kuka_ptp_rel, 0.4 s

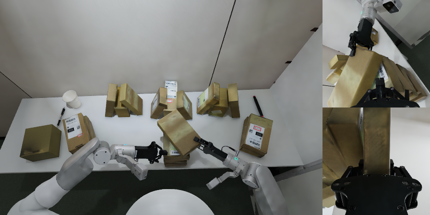R joints -16 46 6 -123 -34 -38 14, 381 -121 243, 52 85 1, 0 -1 100, 40. L joints -50 66 49 -125 -30 0 -47, 325 21 262, 11 -91 -41, -74 20 -65, 0. Camera 105 -3 1030, 50 5 -87, 2 -100 -4

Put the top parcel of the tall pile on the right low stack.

R: PTP_REL {A1 0.85, A2 2.56, A3 2.52, A4 -2.68, A5 6.34, A6 2.74, A7 3.76}
R: GRIP(0.0)
